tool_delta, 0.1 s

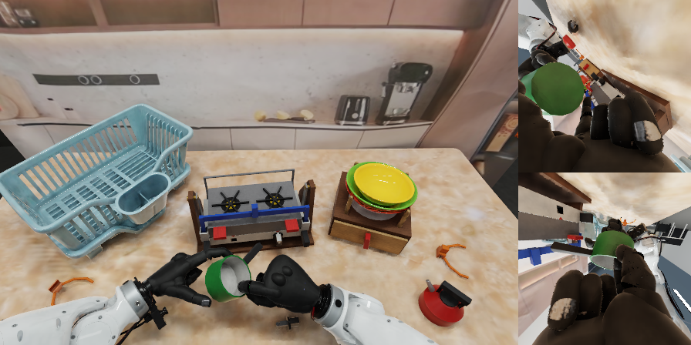R -40 575 221, -89 44 -15, 45 72 -54, 1, tips 6 -145 177, -1 -154 177, -10 -140 106, 3 -137 95, 18 -130 87. L -97 605 252, 95 5 -31, 30 16 94, 90, tips -43 99 185, -39 211 186, -15 141 92, 4 140 85, 17 139 82. Camera 692, -1 71 70, 100 1 0

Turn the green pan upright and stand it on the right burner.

R498474466495503501499t500500500 L500500500500500500503
